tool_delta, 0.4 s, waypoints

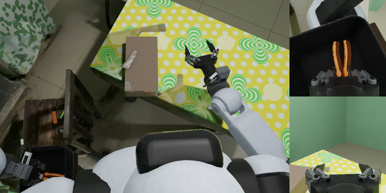R 207 896 531, -23 26 94, 97 0 24, 89. L -374 1033 20, 28 95 -14, -29 -5 -96, 32. Camera 1736, 0 95 32, 100 0 0

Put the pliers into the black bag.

R500500500500500500501 L497502513499499500468
